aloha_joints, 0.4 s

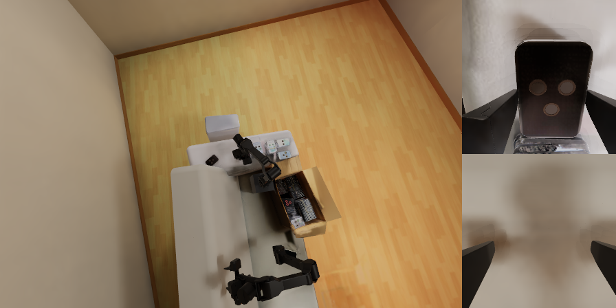R joints 0 69 74 -45 1 1, -347 -232 285, -77 2 -64, 3 100 0, 86. L joints -63 91 56 -56 0 -70, -112 463 40, 2 -1 -100, -11 99 -2, 56. Camera -261 178 1329, 4 23 -97, 99 -16 0
[-1.105, 1.590, 0.970, -0.971, 0.005, -1.218, 0.65, 0.003, 1.202, 1.291, -0.782, 0.019, 0.020, 1.00]

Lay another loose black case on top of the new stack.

[-1.105, 1.590, 0.970, -0.971, 0.005, -1.218, 0.84, 0.003, 1.202, 1.291, -0.782, 0.019, 0.020, 1.00]
